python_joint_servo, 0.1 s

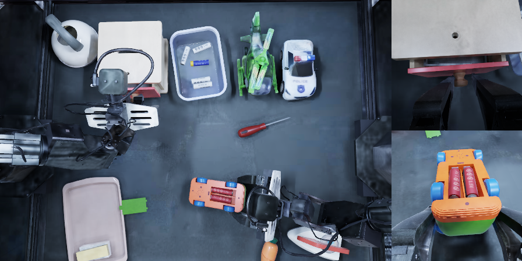R joints 28 12 53 52 -40 -23, -92 -71 46, 13 82 -55, 99 -16 0, 60. L joints 1 6 38 50 56 -124, 137 162 78, 63 -2 -78, 1 -100 3, 24. Camera -11 -10 749, 11 4 -99, 1 -100 -4
right.servo_j([0.492, 0.212, 0.922, 0.911, -0.694, -0.395])
right.gripper.move(0.060)
left.servo_j([0.017, 0.104, 0.671, 0.866, 0.981, -2.163])
left.gripper.move(0.024)

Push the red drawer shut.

right.servo_j([0.496, 0.213, 0.918, 0.930, -0.684, -0.408])
right.gripper.move(0.019)
left.servo_j([0.069, 0.095, 0.683, 0.892, 0.959, -2.123])
